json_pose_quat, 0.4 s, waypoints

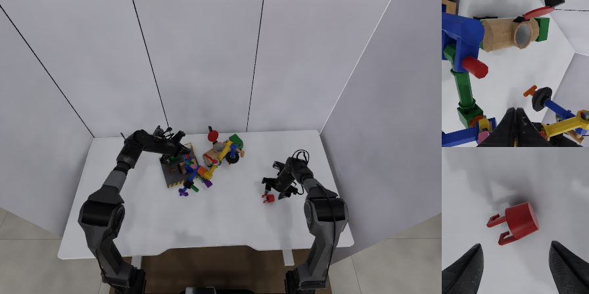R 329 -236 75, -9 23 -97, -24 -95 -20, 55. L 428 120 253, 30 -64 -71, 46 -56 69, 0. Camera -105 -28 1071, 56 1 -83, 2 -100 -1
{"right": {"position": [0.329, -0.236, 0.075], "rotation": [0.108, -0.986, 0.118, 0.056], "gripper": 0.055}, "left": {"position": [0.428, 0.120, 0.253], "rotation": [0.376, 0.881, 0.283, 0.048], "gripper": 0.000}}

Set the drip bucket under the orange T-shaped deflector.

{"right": {"position": [0.332, -0.236, 0.080], "rotation": [0.068, -0.995, -0.066, 0.019], "gripper": 0.056}, "left": {"position": [0.428, 0.120, 0.252]}}
